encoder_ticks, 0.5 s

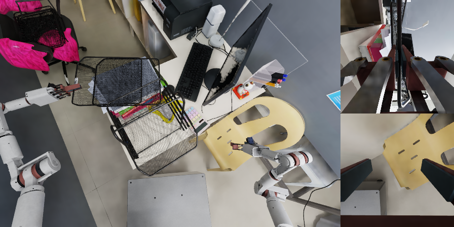R joints 125 -68 -83 -118 28 136 8, 461 -409 -29, 29 0 -96, -2 -100 -1, 78. L joints -145 -66 72 -33 -88 100 -2, 766 442 133, 33 -95 -1, 0 -1 100, 4. Torso joints 301. Base. Head 20 38. Camera 409 73 796, 29 -11 -95, -7 -99 9
3465,1279,1100,704,2368,3592,2144,78,399,1294,2872,1668,1044,3189,2030,4,301,0,0,2048,2276,2480

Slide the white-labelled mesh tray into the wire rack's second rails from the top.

3465,1279,1100,704,2368,3592,2144,78,390,1299,2867,1635,1042,3195,1987,0,301,0,0,2048,2275,2479
